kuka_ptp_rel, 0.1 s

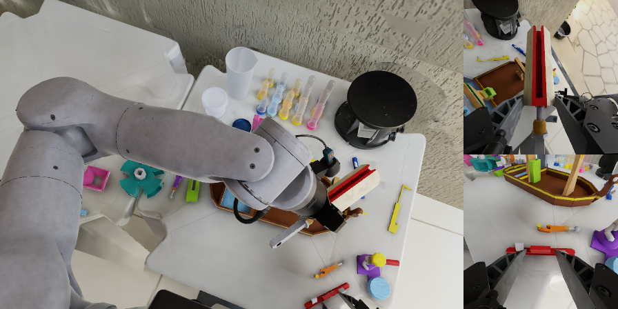R joints -76 -11 -9 -104 40 -24 -16, 163 -231 26, 51 49 -70, 69 -72 0, 47. L joints 21 -59 -14 -125 -148 28 72, 284 -97 310, 16 -47 -87, -52 -79 33, 46. Camera 100 12 897, 37 13 -92, 34 -94 0

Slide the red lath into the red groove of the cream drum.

R: PTP_REL {A1 0.08, A2 -0.44, A3 0.08, A4 0.40, A5 0.16, A6 0.09, A7 0.07}
R: GRIP(45.8)
L: GRIP(0.0)
